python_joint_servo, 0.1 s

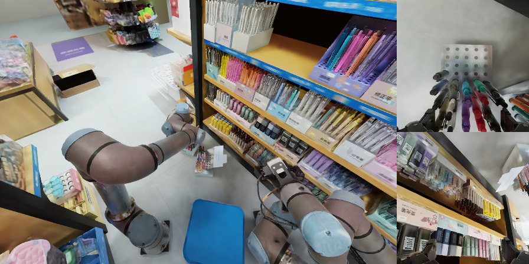R joints 127 -164 136 -113 -128 24, 150 -230 423, 86 -12 -50, 11 99 -5, 88. L joints 55 -78 108 -121 -90 177, 510 112 127, 0 0 -100, -52 -86 0, 87. Camera -129 68 966, 65 -4 -76, -9 -100 -3
right.servo_j([2.218, -2.859, 2.374, -1.968, -2.232, 0.427])
right.gripper.move(0.088)
left.servo_j([0.956, -1.353, 1.886, -2.107, -1.572, 3.086])
left.gripper.move(0.087)

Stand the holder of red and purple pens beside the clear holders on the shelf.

left.servo_j([0.957, -1.342, 1.872, -2.105, -1.572, 3.088])
left.gripper.move(0.083)
